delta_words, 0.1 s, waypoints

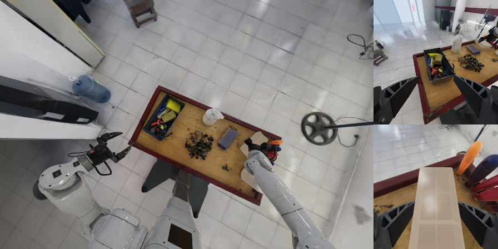R 446 799 -16, 44 82 37, 66 -1 -75, 79. L -323 609 13, 60 57 56, 69 0 -73, 90. Camera 853, 0 99 15, 100 0 0

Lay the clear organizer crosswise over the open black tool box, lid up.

R up 23 away 2 tipaway 1 close 15
